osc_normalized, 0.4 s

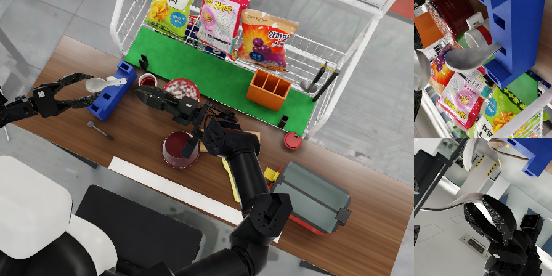R 461 38 219, 2 100 7, -61 -5 79, 34. L 432 177 187, 73 -60 -32, 66 53 53, 42. Camera 175 -279 1249, 22 9 -97, 39 -92 0

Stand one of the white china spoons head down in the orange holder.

[0.002, 0.150, 0.008, 0.018, 0.023, 0.003, 0.26, 0.000, 0.000, 0.000, 0.000, 0.000, 0.000, 0.35]
